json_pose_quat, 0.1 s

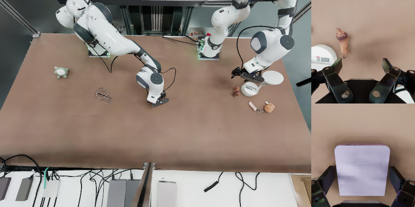R 500 28 6, 0 0 -100, 39 -92 0, 85. L 382 625 156, 0 0 -100, -36 -93 0, 85. Camera 840 25 933, -32 0 -95, -2 100 1
{"right": {"position": [0.500, 0.028, 0.006], "rotation": [0.001, 0.980, 0.200, 0.000], "gripper": 0.085}, "left": {"position": [0.382, 0.625, 0.156], "rotation": [0.000, 0.983, -0.185, -0.001], "gripper": 0.085}}

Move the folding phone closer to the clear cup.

{"right": {"position": [0.501, 0.028, 0.006]}, "left": {"gripper": 0.084}}
